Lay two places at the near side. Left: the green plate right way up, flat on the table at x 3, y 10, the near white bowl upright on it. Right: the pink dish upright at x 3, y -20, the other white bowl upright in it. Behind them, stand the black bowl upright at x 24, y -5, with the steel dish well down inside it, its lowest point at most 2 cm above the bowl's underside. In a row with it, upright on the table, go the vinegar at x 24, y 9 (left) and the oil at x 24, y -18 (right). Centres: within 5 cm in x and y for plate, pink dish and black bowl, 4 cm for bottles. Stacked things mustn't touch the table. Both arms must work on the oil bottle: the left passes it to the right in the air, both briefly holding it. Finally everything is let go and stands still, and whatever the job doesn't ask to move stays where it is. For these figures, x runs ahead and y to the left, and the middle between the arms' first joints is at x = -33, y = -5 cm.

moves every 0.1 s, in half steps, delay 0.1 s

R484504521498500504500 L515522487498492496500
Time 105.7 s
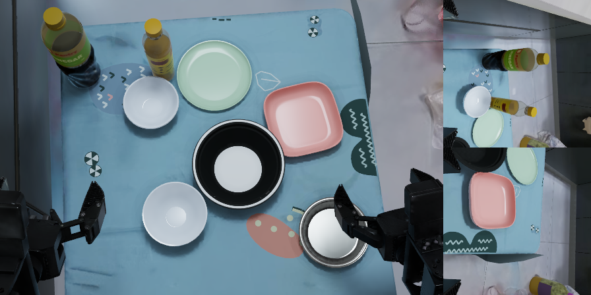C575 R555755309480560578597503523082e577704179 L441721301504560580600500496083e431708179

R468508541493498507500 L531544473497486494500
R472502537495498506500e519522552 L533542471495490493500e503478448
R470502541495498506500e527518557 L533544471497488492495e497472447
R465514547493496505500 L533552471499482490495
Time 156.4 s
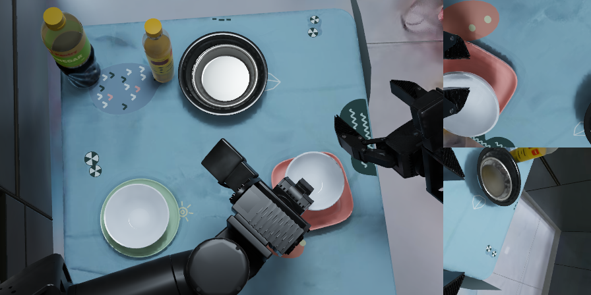C575 R549747337454553571584500555072e627677230 L528772299524593526566464566003e438705242

R502496504 L503528492
R502496502 L499526494
R500498502 L501522494
L503514494
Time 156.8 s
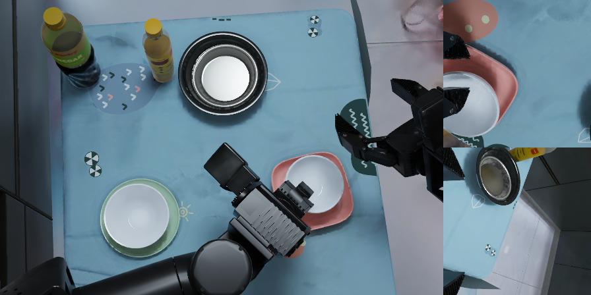C575 R550747338454553571584500555072e627677231 L528776299524593526566464566003e439705241

L501514494
L501518494
L501520492
L501516492
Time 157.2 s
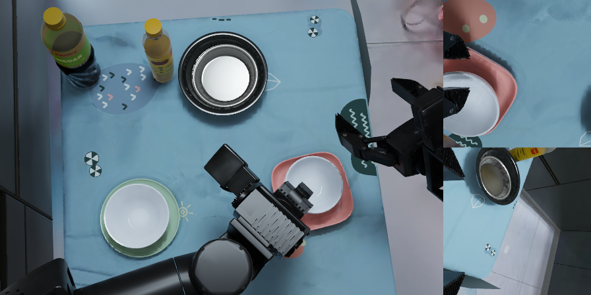C575 R550747338454553571584500555072e627677231 L528778299524593526566464566003e439705241

L501510494
L501506494
L501504494
L501504494
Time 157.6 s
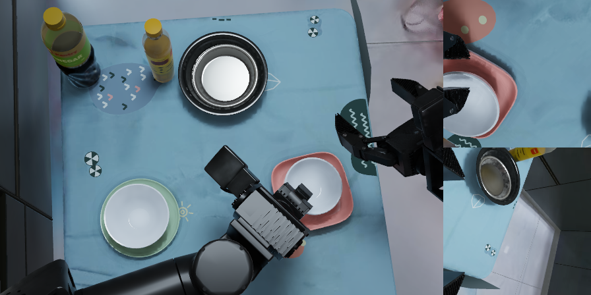C575 R550747338454553571584500555072e627677231 L528779298524593526566464566003e440706240

L501504494
L500504496
hold
Le495496508
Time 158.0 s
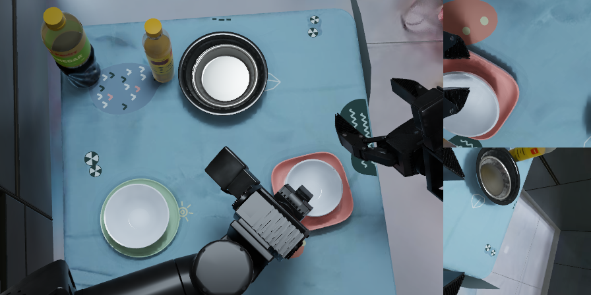C575 R550747338454553571584500555072e627677231 L529780298524594526566465566003e440706240

Le495496508
hold
L498498504
hold
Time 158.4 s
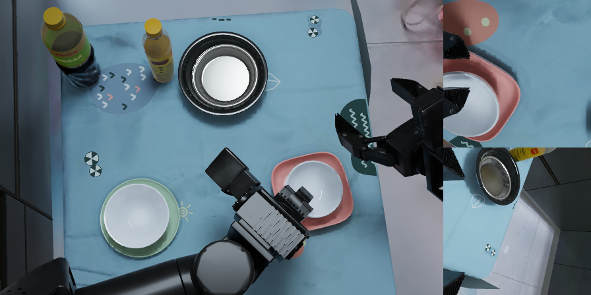C575 R550747338454553571584500555072e627677231 L529780297524594525566465566003e440705241

hold
hold
hold
hold
L500500500500502500514
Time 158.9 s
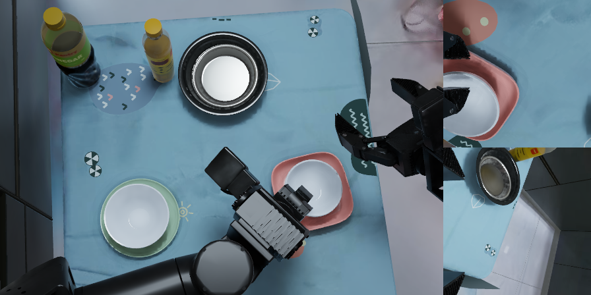C575 R550747338454553571584500555072e627677231 L528780298524594526566465566003e440705241

L500500500500502500511
L500500500500500500508
hold
hold
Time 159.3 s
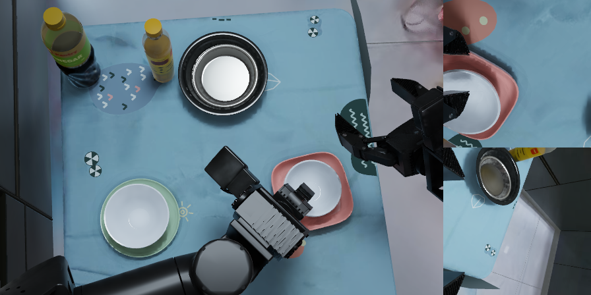C575 R550747338454553571584500555072e627677231 L528780298524594526566465566012e439705241

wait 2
L493472491
L483444484
L463426510510508505500
L442422540519514512500
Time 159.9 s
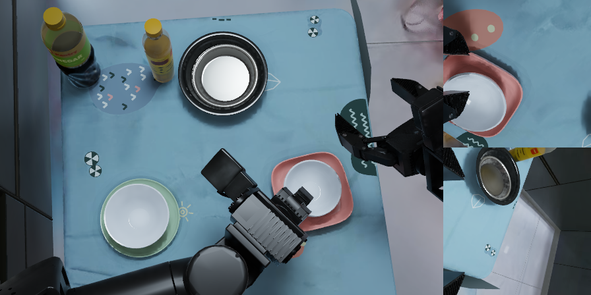C575 R550747338454553571584500555072e627677231 L526773295524594525567465565012e436704242

L438438556524514517508
L446458555522514516508
L457472544519514516506
L455472548519512516506
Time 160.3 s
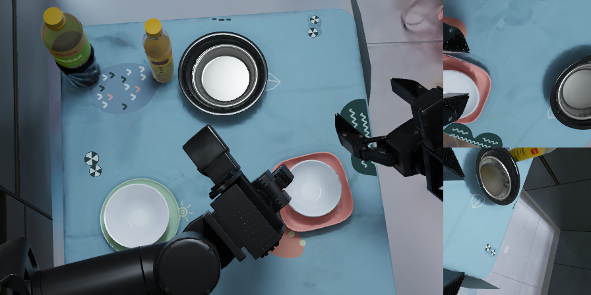C575 R550747338454553571584500555072e627677231 L517763304518592535576464554017e427699246

L453470550521514516500
L455472546519512514500
L455472548519512514505
L455470548521516516500
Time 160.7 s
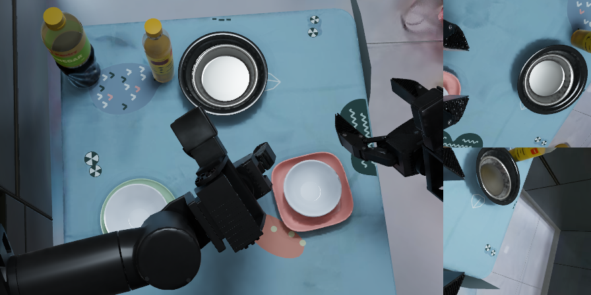C575 R550747338454553571584500555072e627677231 L507757314512588547585467541023e421693249

L457472546519512514500
L457470546519512514505
L453470548521514516505
L455472544519512514500
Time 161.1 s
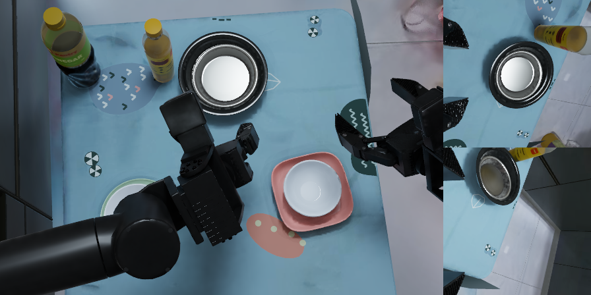C575 R550747338454553571584500555072e627677231 L498752322508582557591471529028e415688251

L457472544519512514505
L455470548521516516500
L457472546517512516500
L455472544517512516505e477482494
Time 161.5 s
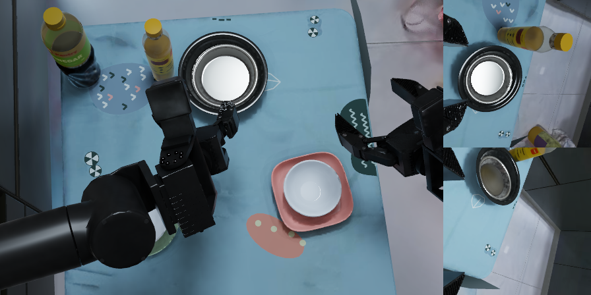C575 R550747338454553571584500555072e627677231 L491747330507575566596477517032e410683252

L455470548521514516505e473482491
L456476540517508512500
L458476540515510512500
L458474542517512514500
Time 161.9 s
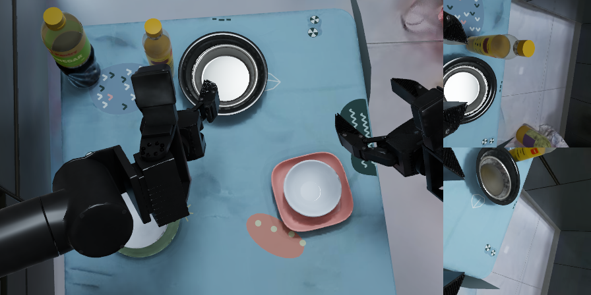C575 R550747338454553571584500555072e627677231 L482742339506567574599485505037e405679251

L464480535513506511500
L473484525509506509505
L475484526509508509505
L469482527511506509500
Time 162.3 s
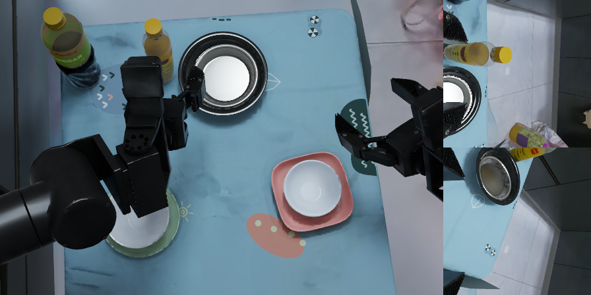C575 R550747338454553571584500555072e627677231 L478738344506561579600491499038e402675251

L476486522509504507500
L480492518508504505500
L482492516506504505500
L485492513504502504500
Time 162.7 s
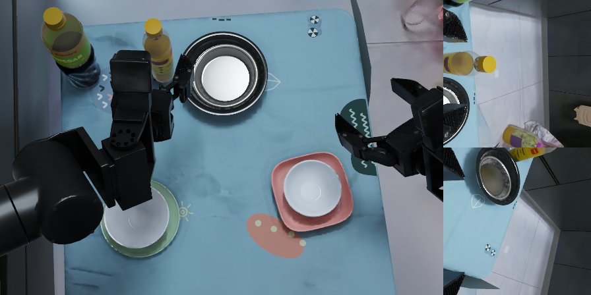C575 R550747338454553571584500555072e627677231 L473736349507556582600496494042e400673250

L491492509
L491494509504502502500
L489494511504502504500e497504494
L485494513504502504500
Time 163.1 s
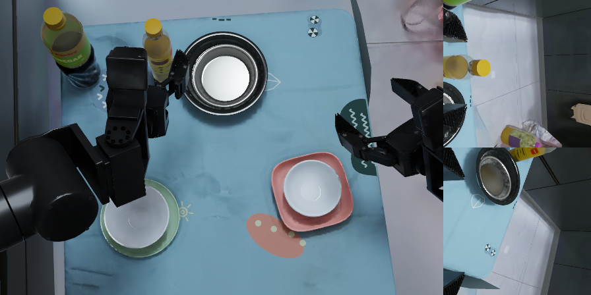C575 R550747338454553571584500555072e627677231 L471734351507555583600498492042e399672250

L489494511
L491498505
L496498504
L498498502
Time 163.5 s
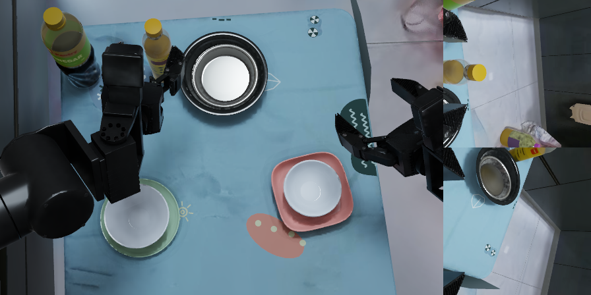C575 R550747338454553571584500555072e627677231 L470734352507554584600500492042e399673250

L498498502
L498498502
L498498502
L498498502
hold
L500512522
L502526544
L505530551
L507528547
L506520537
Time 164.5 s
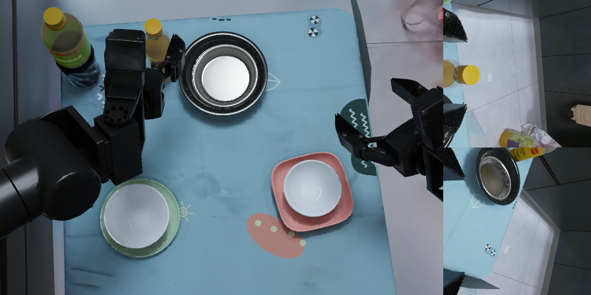C575 R550747338454553571584500555072e627677231 L470739360507554584600500492042e403674253

L505516529
L502508516502500500460
L501502506502500500460
L502502498500500500466
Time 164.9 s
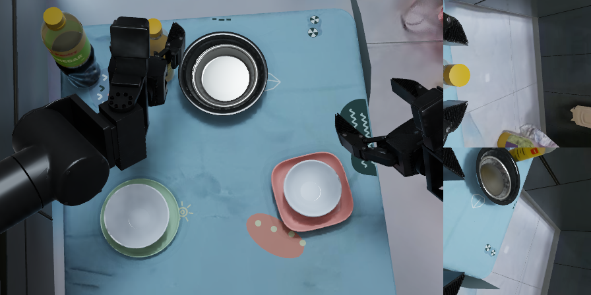C575 R550747338454553571584500555072e627677231 L470741365507553584600500492030e407676255

L504504498500500500475
L504502498500502500475
L502502498500502500475
L500484498
